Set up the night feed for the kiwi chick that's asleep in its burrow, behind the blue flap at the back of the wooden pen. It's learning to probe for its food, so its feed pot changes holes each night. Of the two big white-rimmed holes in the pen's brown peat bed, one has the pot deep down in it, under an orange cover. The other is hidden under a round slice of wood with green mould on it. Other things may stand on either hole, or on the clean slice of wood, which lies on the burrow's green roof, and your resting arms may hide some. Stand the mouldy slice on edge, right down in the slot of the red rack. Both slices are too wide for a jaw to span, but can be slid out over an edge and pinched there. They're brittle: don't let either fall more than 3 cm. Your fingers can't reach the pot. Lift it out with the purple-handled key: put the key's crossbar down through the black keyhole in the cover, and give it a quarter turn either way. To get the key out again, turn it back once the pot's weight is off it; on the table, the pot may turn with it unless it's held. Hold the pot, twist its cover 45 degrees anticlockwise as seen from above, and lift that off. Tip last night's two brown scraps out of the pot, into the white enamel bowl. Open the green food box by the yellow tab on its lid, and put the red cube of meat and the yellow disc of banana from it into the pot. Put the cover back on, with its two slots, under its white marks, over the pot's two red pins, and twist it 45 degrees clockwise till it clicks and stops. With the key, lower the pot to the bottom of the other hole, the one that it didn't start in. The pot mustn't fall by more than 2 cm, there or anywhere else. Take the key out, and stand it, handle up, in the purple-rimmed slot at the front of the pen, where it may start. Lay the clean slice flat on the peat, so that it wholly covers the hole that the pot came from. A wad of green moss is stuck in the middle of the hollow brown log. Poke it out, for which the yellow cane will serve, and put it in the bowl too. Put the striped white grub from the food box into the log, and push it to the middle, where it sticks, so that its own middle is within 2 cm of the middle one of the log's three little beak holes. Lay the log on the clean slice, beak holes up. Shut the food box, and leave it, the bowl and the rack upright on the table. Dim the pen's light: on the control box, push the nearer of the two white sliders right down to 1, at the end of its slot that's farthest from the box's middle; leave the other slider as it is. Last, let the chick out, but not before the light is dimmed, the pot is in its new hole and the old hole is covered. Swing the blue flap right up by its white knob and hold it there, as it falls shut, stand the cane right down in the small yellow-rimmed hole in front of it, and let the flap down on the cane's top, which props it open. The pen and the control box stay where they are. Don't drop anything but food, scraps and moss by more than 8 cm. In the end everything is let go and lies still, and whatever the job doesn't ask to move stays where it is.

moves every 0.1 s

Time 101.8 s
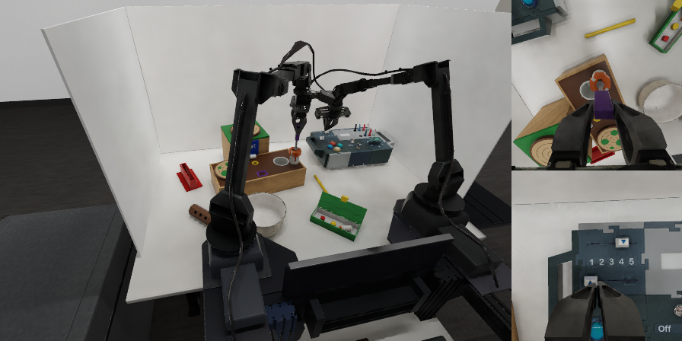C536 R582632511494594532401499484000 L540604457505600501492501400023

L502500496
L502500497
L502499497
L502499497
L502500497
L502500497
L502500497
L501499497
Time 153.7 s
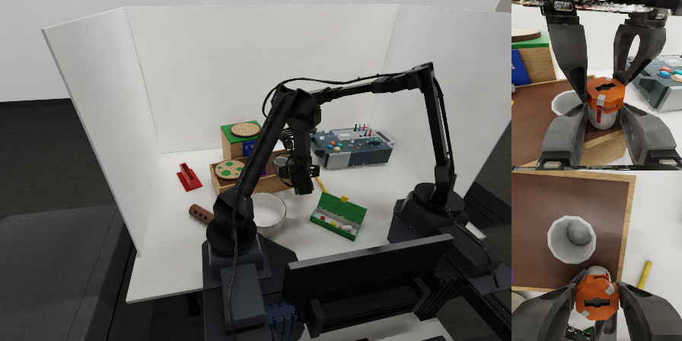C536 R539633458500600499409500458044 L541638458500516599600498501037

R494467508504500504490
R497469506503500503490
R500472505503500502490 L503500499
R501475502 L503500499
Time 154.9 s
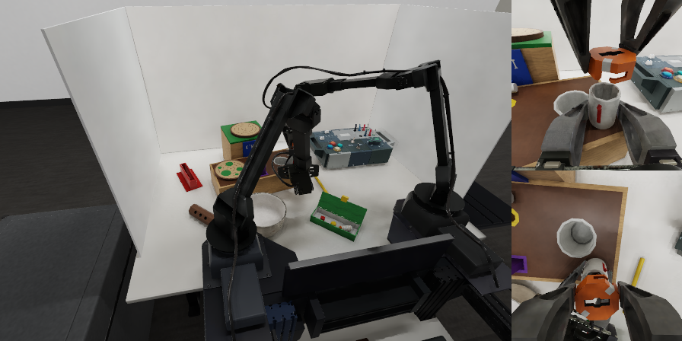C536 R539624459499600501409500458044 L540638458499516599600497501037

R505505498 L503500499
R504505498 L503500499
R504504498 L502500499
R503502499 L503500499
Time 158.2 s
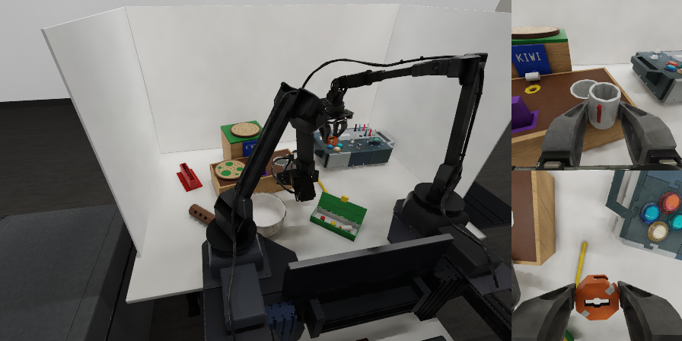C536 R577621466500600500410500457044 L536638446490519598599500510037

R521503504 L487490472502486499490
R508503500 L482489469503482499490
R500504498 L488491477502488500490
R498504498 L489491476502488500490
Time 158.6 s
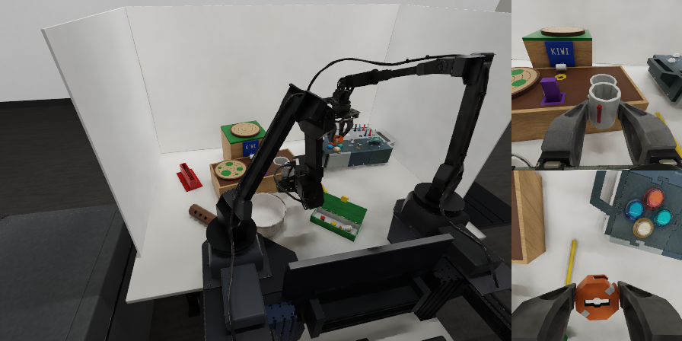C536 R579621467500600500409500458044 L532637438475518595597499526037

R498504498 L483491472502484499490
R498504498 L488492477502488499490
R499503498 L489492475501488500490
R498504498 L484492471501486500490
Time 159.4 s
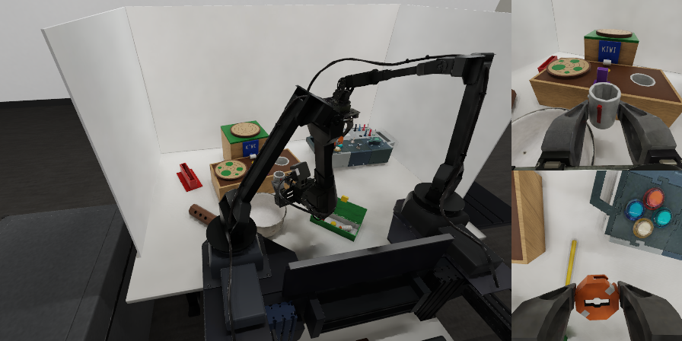C536 R579621467500600500409500458044 L521634420446518582583497556037

R498503498 L492494483501493500490
R498504498 L494495486501494501490
R498503498 L494495487501494501490
R499503499 L494495487501494500490
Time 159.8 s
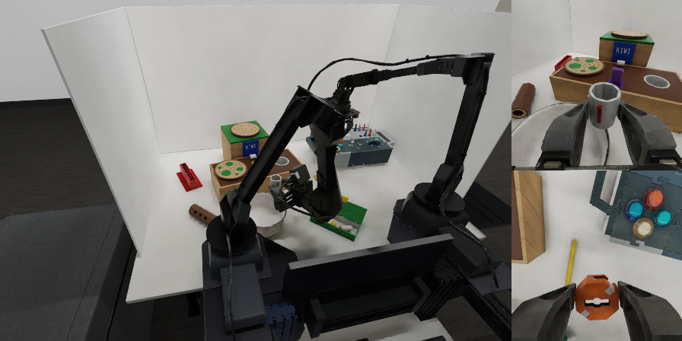C536 R579621467500600500409500458044 L517634414438518577578498563037

R499504498 L495495489500496500490
R498503498 L496496491500497500490
R498503498 L497496492501497500490
R498503498 L497496492501497501490
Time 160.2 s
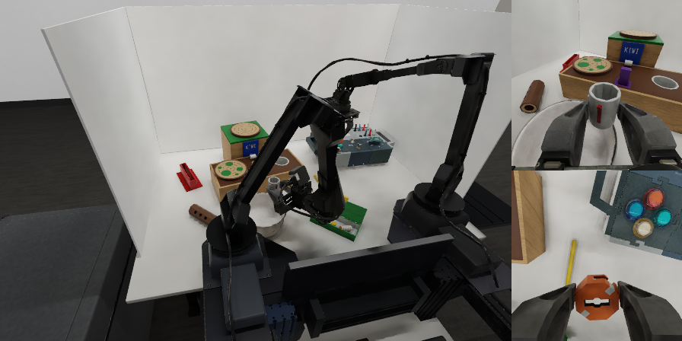C536 R579621467500600500409500458044 L516634411434518573574498567037

R498503498 L496496492501497501490
R499503499 L498496494
R499503499 L499496496
R498503499 L500497498
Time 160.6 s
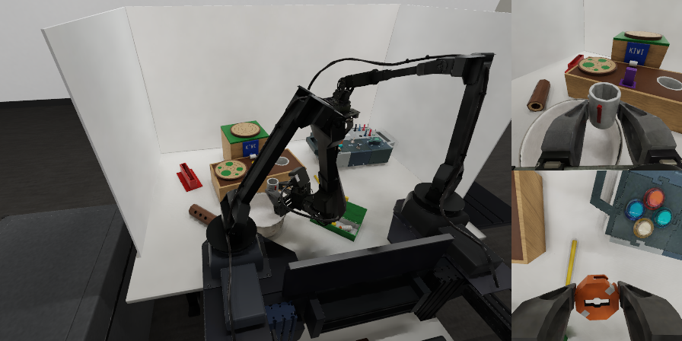C536 R579621467500600500409500458044 L515633409432518571572498569037

R499503499 L501496500
R498503499 L501496500
R499503499 L501496500
R499504498 L501497500
R499503499 L501497500
R499503499 L501498500
R499503499 L501498500
R498503499 L501498500
R499503499 L501498500
R499503499
R498503499
R499503499
R499503499
R499503499 L500500500515495484490
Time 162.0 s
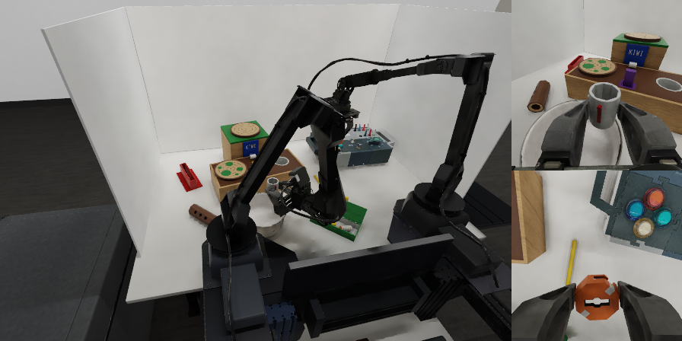C536 R579621467500600500409500458044 L515633409433517572572493569037

R499503499 L500500500530491467490
R498503499 L501500500538490459490
R499503499 L500500500539490457490
R499503499 L500500500539489457490
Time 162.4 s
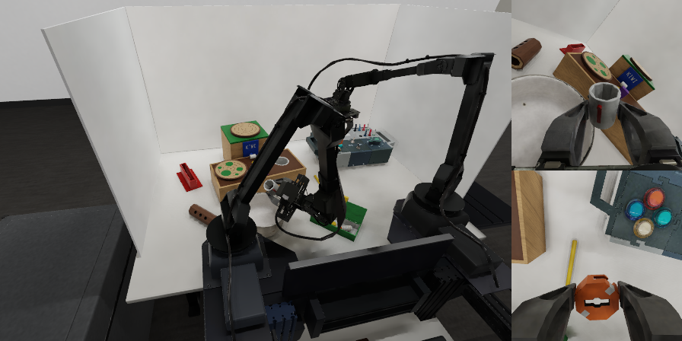C536 R579621467500600500409500458044 L515632409432517571536423553037

R499503499 L500501500539489458490
R499504498 L500501500539490458490
R498503499 L500502500539490458490
R499503499 L500502500534491463490
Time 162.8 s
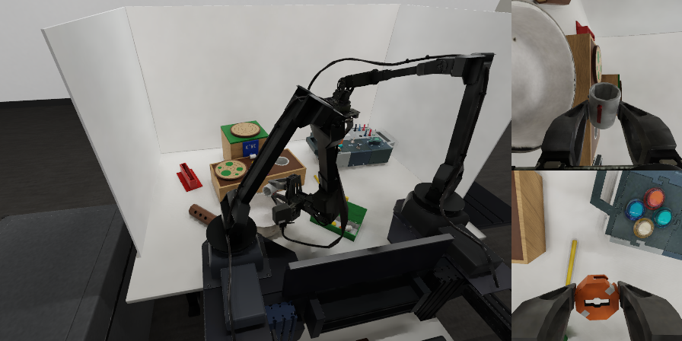C536 R579621467500600500409500458044 L515632409432518571488402513037

R499503499 L500502500528492469490
R499503499 L500502500526493472490
R499503499 L500503500525493472490
R499503499 L500503500525493472490
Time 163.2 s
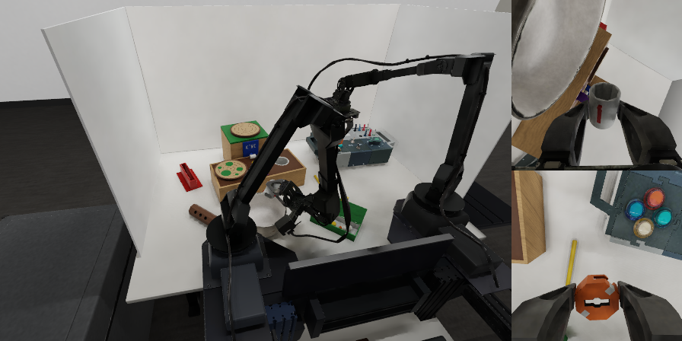C536 R579621467500600500409500458044 L515632409432518571452416476037

R499503499 L500503500525493472490
R498503499 L500503500525493472490
R499503499 L500503500526493472490
R499503499 L501502500516495483490
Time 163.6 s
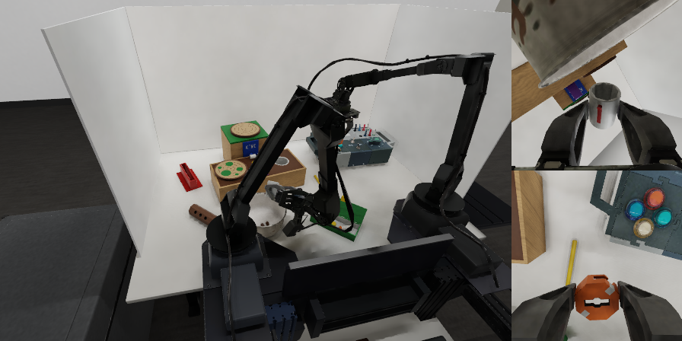C536 R579621467500600500409500458044 L515632409432518571431449448037

R499503499 L500503500506498494490
R499503499 L500503500
R499503499 L501503500
R499503499 L500502500
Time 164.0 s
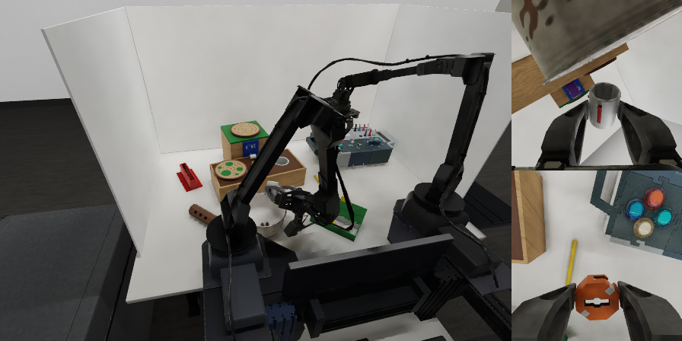C536 R579621467500600500409500458044 L514632409432518571430453446037

R499503499 L501502500
R499503499 L501502501
R499502499 L501502501
L501502500
L501502500
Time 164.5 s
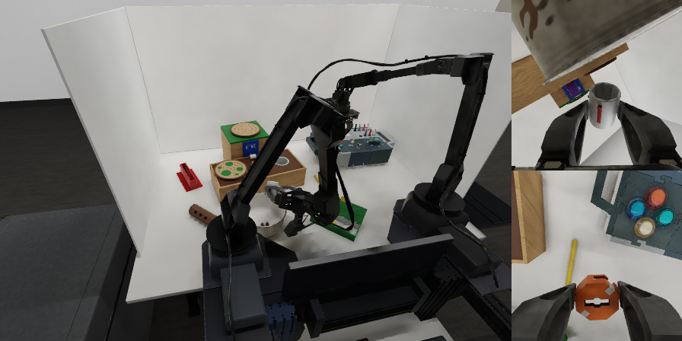C536 R579622467500600500409500458044 L514632409432518571430453446037

L501502500
L501502501
L501502500
L501502500
L501502500
L501502500485504516490
L501502501471507531490
L501502500463509540490
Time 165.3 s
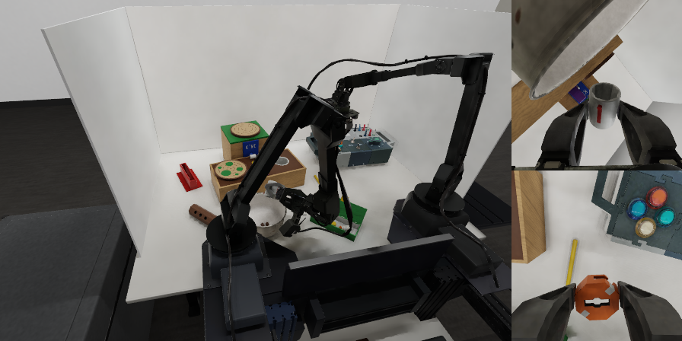C536 R579622467500600499409500458044 L515632409432518571443427464037

L501502500461510541490
L500502500461510542490
L501502500461510541490
L500501500461510541490
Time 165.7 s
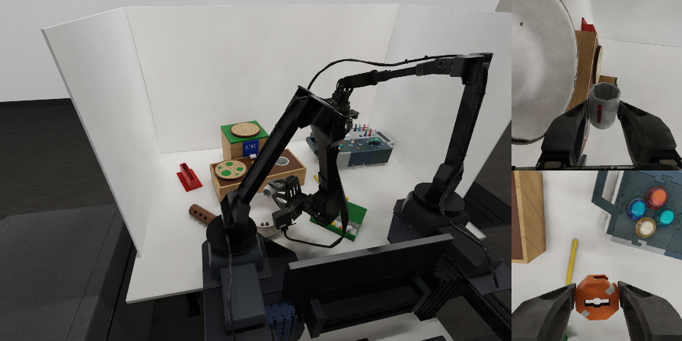C536 R579622467500600499409500458044 L515632409432517571489402514037

L500501500461510542490
L500501500461510542490
L500501500461510541490
L500500500461510542490
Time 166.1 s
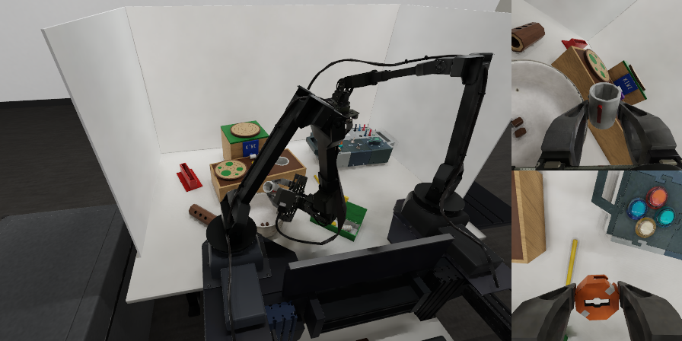C536 R579622467500600499409500458044 L515632409432517572542429557037

L500500500461510542490
L500500500461510541490
L500500500461510541490
L493491488477513526490
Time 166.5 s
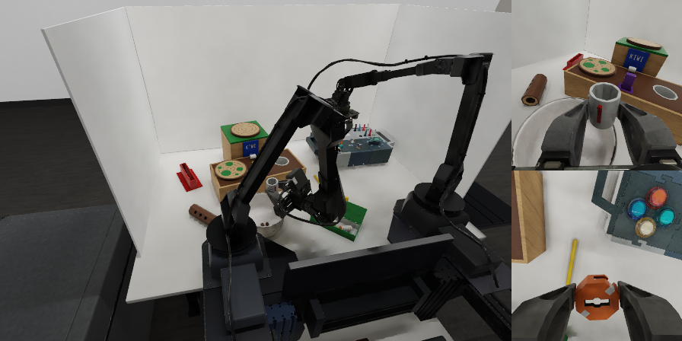C536 R579622467500600499409500458044 L514632409433517572572490569037

L487482476491516511490
L499483491498519502490
L510488513499520501490
L515495531499515500490
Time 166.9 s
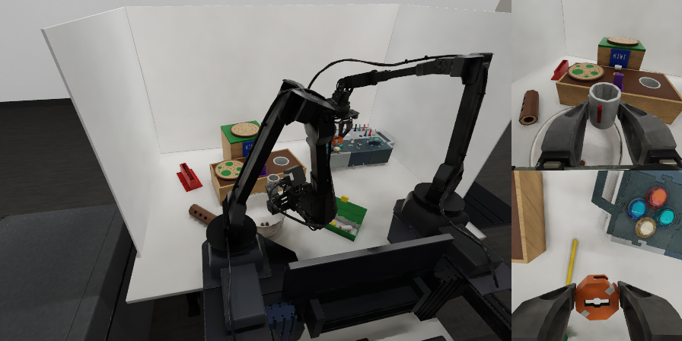C536 R579622467500600499409500458044 L516627408451517585586496551037

L518499536499513501490
L517501537499510501490
L520502537500510501490
L524502537500511500490
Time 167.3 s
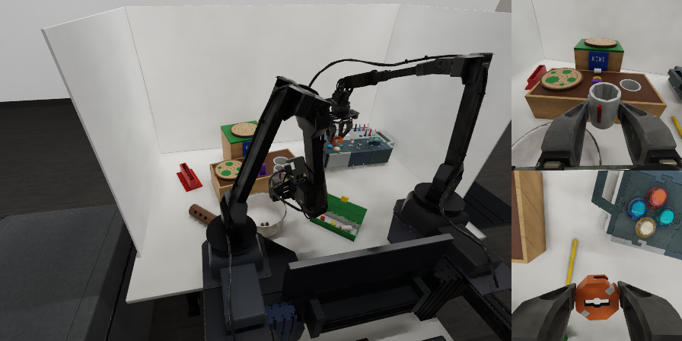C536 R579622467500600499409500458044 L522626420463517591592497538037

L525503538500511500490
L517502526499507500490
L516502526500507500490
L520501531500509500490
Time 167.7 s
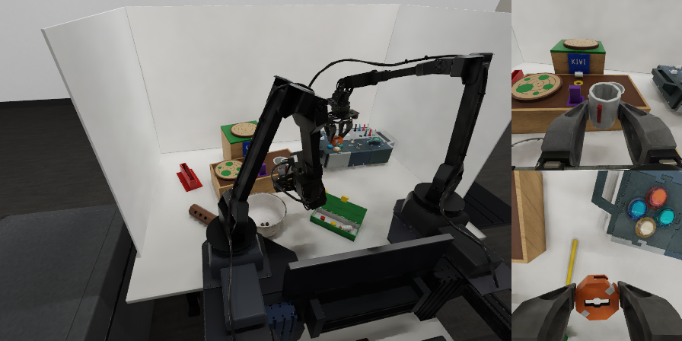C536 R579622467500600499409500458044 L528626430473516595596496528037

L523501537500510500490
L515502527500506500490
L516504527500507500490
L520505532500509500490
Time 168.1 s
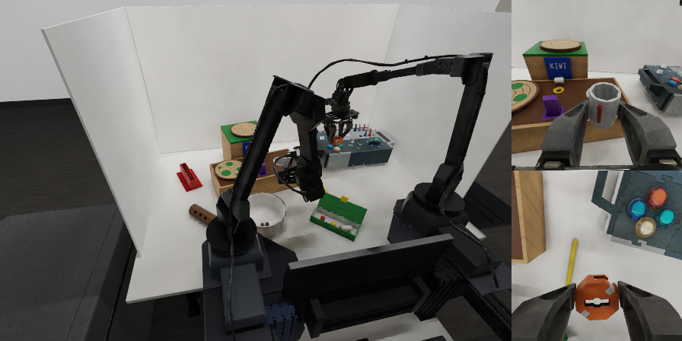C536 R579622467500600499409500458044 L535627439483516597598496518037

L522506538501510500490
L514504528501506500490
L513505524501506500490
L515507523500507500490
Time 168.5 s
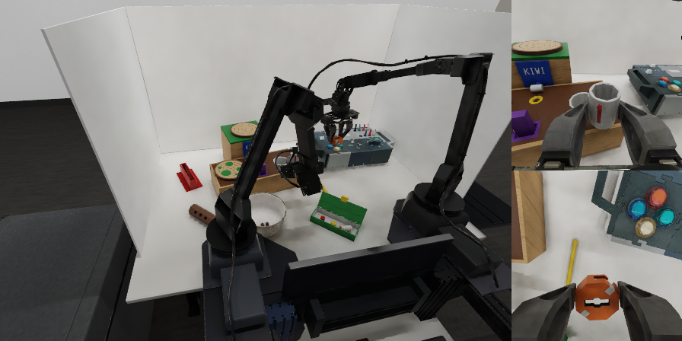C536 R579622467500600499409500458044 L540629448492515599600497509037

L513508524500506499490
L510506522501505499490
L509505518501504499490
L508504516501503499490
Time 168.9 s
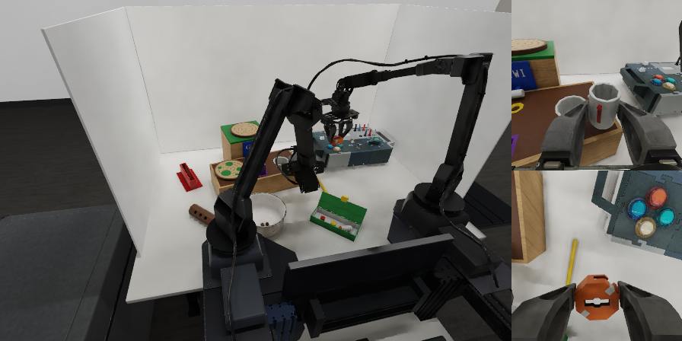C536 R579622467500600499409500458044 L543631454498515599600497502037

L506502513
L504500510
L501500507
L501499506
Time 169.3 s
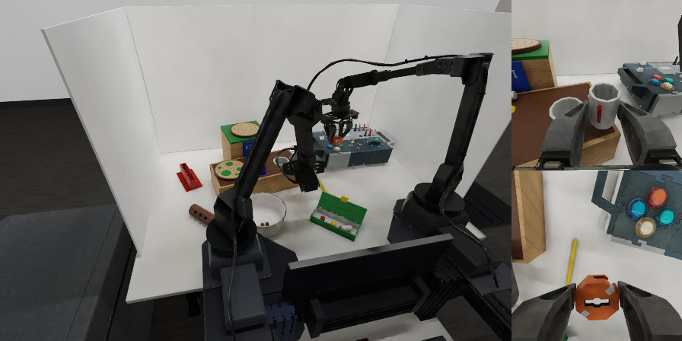C536 R579622467500600499409500458044 L544632456500515599600497501037

L500498505
L498501503499500500490
L496502502
L494503501499499501490
L493504499498499502490
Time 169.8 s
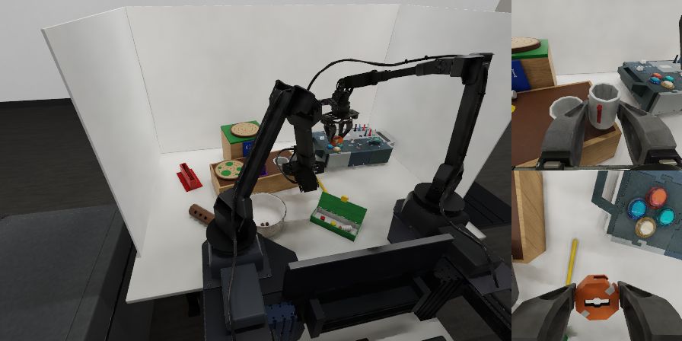C536 R579622467500600499409500458044 L544633455500516599600497500037

L494503499
L495502501
L496500502
L497500502
L497499502
L497499502
L497499502
L497499503
L497499503
L498499502
L498499502
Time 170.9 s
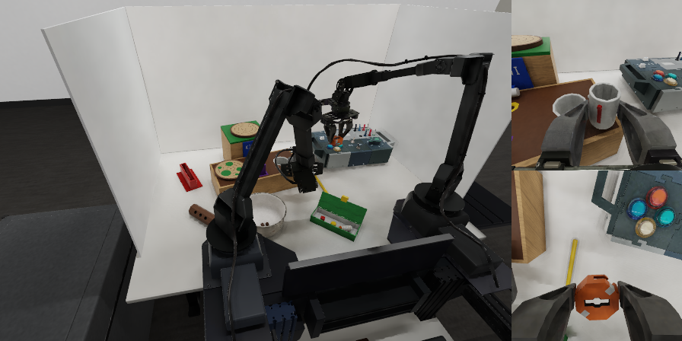C536 R579622467500600499409500458044 L543634455500517599600498501037

L498499502
L499499502
L499499502
L499499502
L499499502
L499499502
L499499502
L499499502
L499503502
L498506503
L498508503
L499508503
L500507504
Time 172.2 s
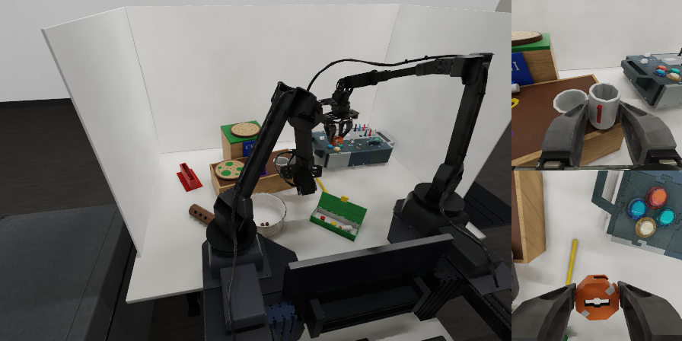C536 R579622467500600499409500458044 L542637454500518598600499501037

L501507505
L501505505
L500502505
L500500504
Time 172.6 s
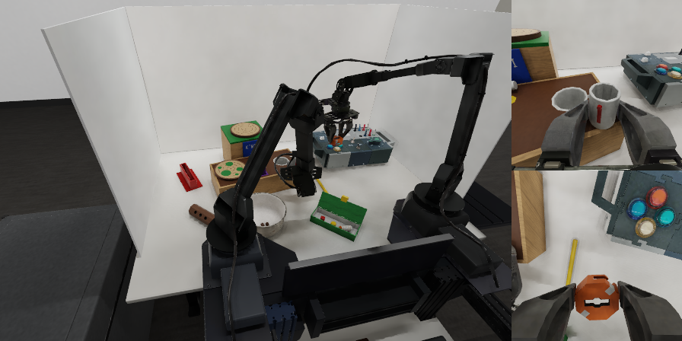C536 R579622467500600499409500458044 L543638455500517599600499501037

L500501504
L500501504
L500500504
L500500504
L500500504
L499501503
L500500504
L500500504
L500500504
L499501503
L500500504
L499501503
L499501503
L500500502
L499501502
L500500502
L500500502
L499501502
L500500502
L500500502
L500500502
L500501502
L500500502501500499524
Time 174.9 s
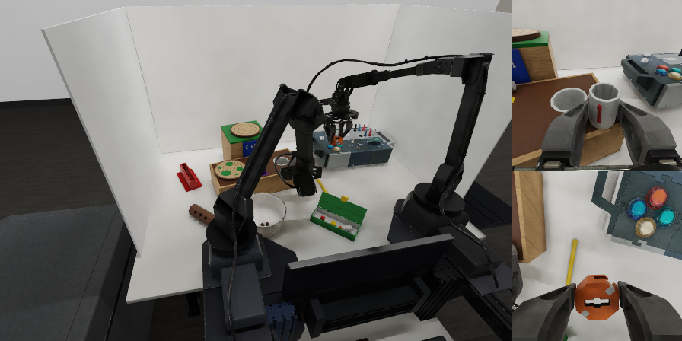C536 R579622467500600499409500458044 L543638455500517599600499501038

L499500502500500499524
L499501501500500500521
hold
hold
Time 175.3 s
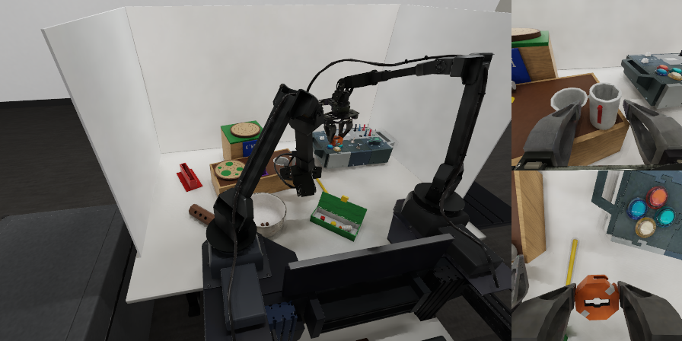C536 R579622467500600499409500458044 L542638456500517599600498501060

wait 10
L497498488
L494496477499500501500
L496492470
L501489470
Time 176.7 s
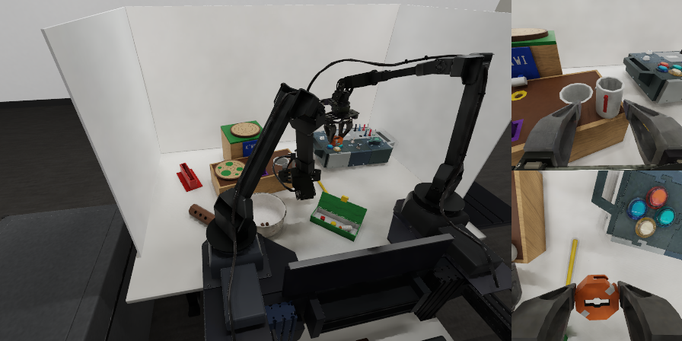C536 R579622467500600499409500458044 L541638450499517598600500502060

L500493473494504498500
L499498475488508495500
L498503475483510494500
L498505475482511493500
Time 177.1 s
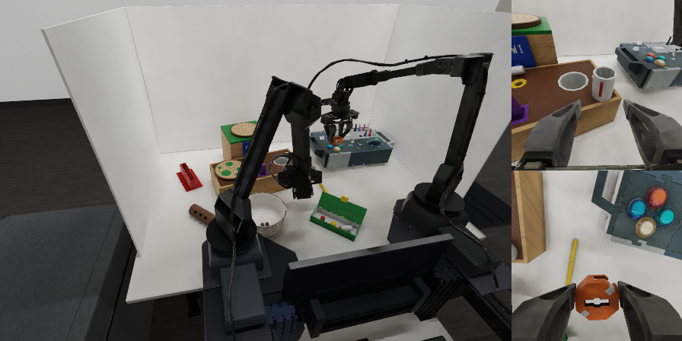C536 R579622467500600499409500458044 L541637442509530595599493493060

L498506474481510493500
L499506473481510494500
L500507471481510495473
L499507470480510495473
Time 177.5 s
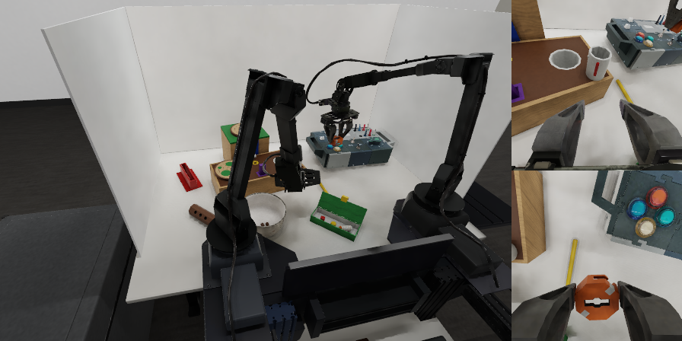C536 R579622467500600499409500458044 L542638433523549584597481484042

L499507469480510496485
L499508469480509497500
L501509468480510499500
L502510468480510501500
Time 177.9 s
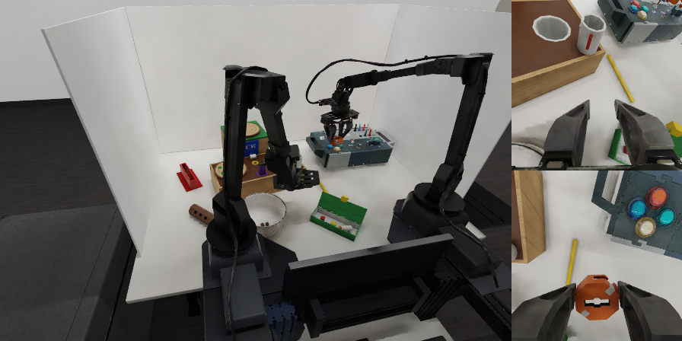C536 R579622467500600499409500458044 L543640424535565567594472479033

L503510468480511503500
L504511468481511505500
L506511469482512507500
L511508473483513508500
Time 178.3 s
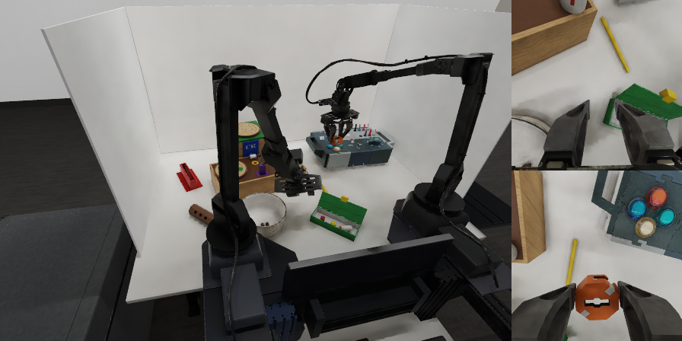C536 R579622467500600499409500458044 L544644413538580546592471474033

L513507476485514510500
L514507477487515512500
L516508478489516513500
L517509478490515514500
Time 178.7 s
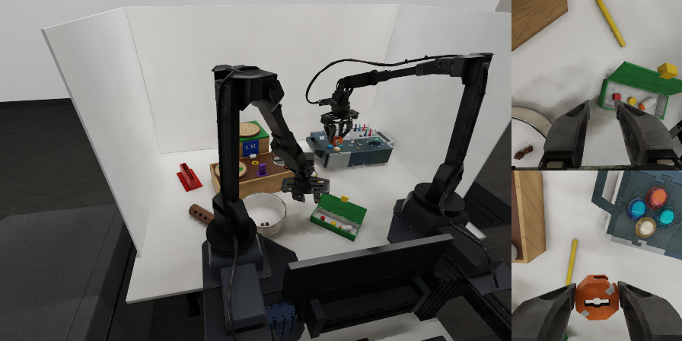C536 R579622467500600499409500458044 L549646406532591527591479463033

L512506486494510510500
L511506488495510510500
L511505489496510510500
L512505489496509510500
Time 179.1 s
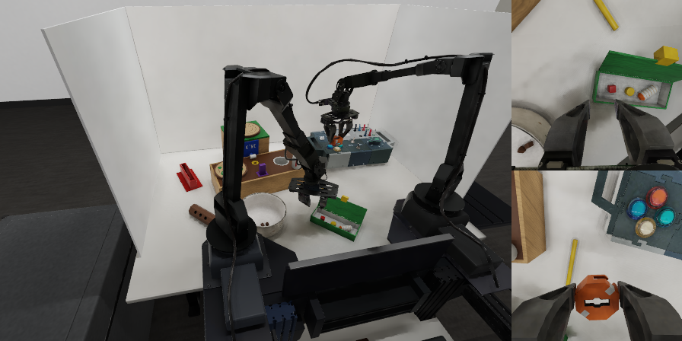C536 R579622467500600499409500458044 L553648403524595518588487454033

L509503491498507507500
L507503493499505506500
L507503494499505506500
L509503492499506507500
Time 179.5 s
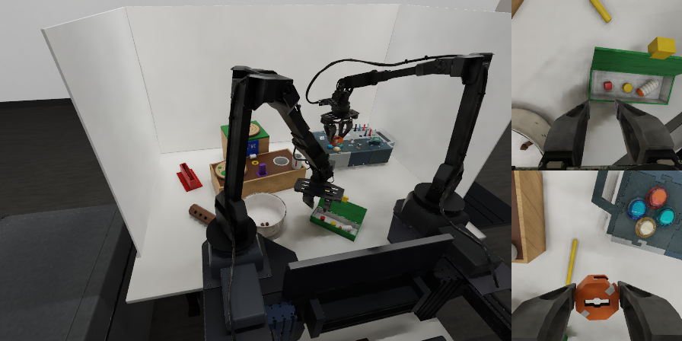C536 R579622467500600499409500458044 L555649401517597516586493449033

L509503492499506507500
L508503492499506507500
L507502494499505506500
L504501496499503503500
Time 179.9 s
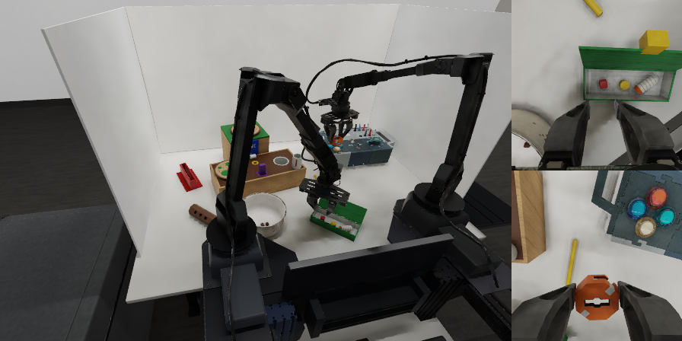C536 R579622467500600499409500458044 L557650399511598514583498445033

L503501497
L503500498
L502500498
L502500498
L502500498
L502500498
L502500498
L502500498
L502500498
L502500498
L502499498
L501500498
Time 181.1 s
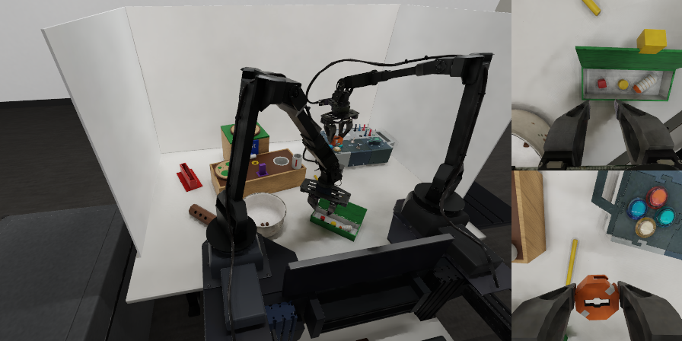C536 R579622467500600499409500458044 L557650399511598513583498444033

hold
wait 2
L505510505498501502500
L508517509496502503500
L509518510496501503500
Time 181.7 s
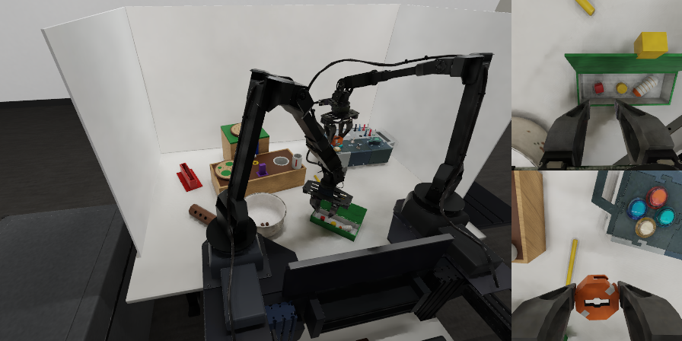C536 R579622467500600499409500458044 L560654400509599510581499441033

L504517508498499502500
L501515506
L500513504
L500508504
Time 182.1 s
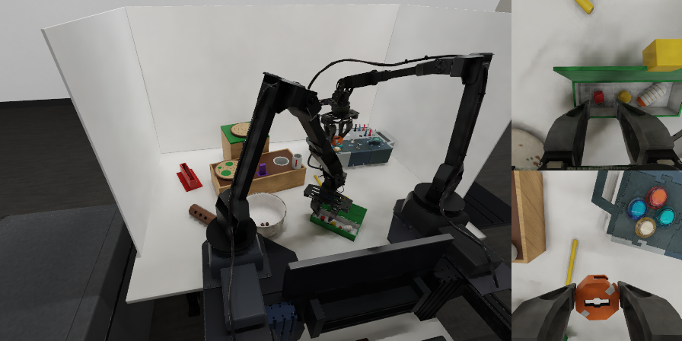C536 R579622467500600499409500458044 L561659401507599509581499441033

L500506504
L500507504
L500507504
L499508504
